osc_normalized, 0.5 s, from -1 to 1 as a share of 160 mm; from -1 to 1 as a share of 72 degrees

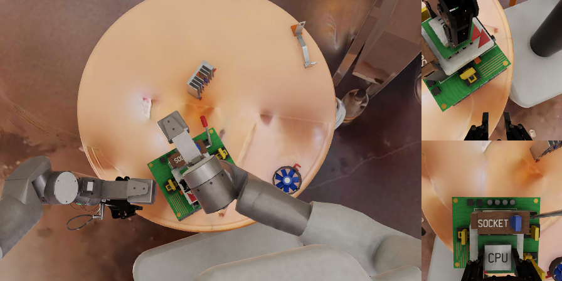R 312 -2 134, 25 5 -97, 22 -98 1, 40. L 301 141 99, -18 -46 -87, -93 36 0, 21. Camera 113 32 1304, 22 -7 -97, -30 -95 0

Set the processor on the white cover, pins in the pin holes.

[0.002, 0.005, -0.031, 0.000, 0.000, 0.000, 0.28, 0.000, 0.000, 0.000, 0.000, 0.000, 0.000, 0.38]
